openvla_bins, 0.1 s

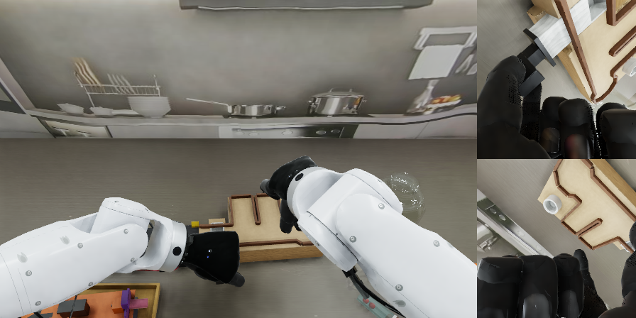R 91 91 629, -1 73 68, 9 68 -73, 55, tips -34 -119 180, -34 -193 180, -13 -137 112, 2 -131 102, 13 -132 90. L -33 225 676, -3 68 74, 99 -7 11, 13, tips 7 135 181, 3 165 177, 2 139 117, 13 138 107, 27 128 86. Camera 682, 1 -73 -68

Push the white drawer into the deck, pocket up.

128 128 128 128 128 128 147 128 128 128 128 128 128 128 128 128 128 128 128 128 128 128 128 127 129 128 128 128 0 128 128 128 128 128 128 128 128 128 128 128 128 128 128 128
